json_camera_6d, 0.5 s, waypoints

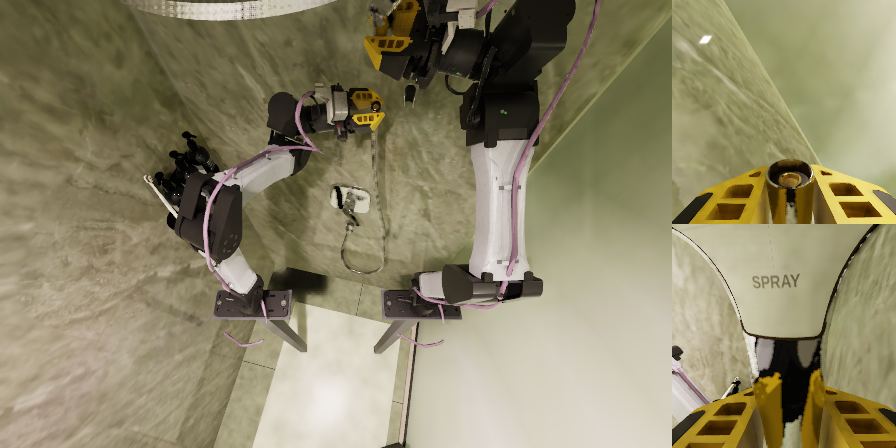R 53 -257 412, -97 -25 2, 25 -97 4, 28. L 85 -232 620, 96 -6 -29, 7 100 3, 22. Camera 856, -2 -46 -89
{"right": {"position": [0.053, -0.257, 0.412], "rotation": [-0.012, -0.041, -0.999, 0.252, -0.967, 0.036], "gripper": 0.028}, "left": {"position": [0.085, -0.232, 0.620], "rotation": [-0.282, 0.049, -0.958, 0.068, 0.997, 0.031], "gripper": 0.022}}

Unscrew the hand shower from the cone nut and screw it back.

{"right": {"position": [0.053, -0.282, 0.404], "rotation": [-0.012, -0.181, -0.983, 0.327, -0.930, 0.167], "gripper": 0.000}, "left": {"position": [0.084, -0.232, 0.615], "rotation": [-0.227, 0.496, -0.838, 0.195, 0.866, 0.460], "gripper": 0.000}}
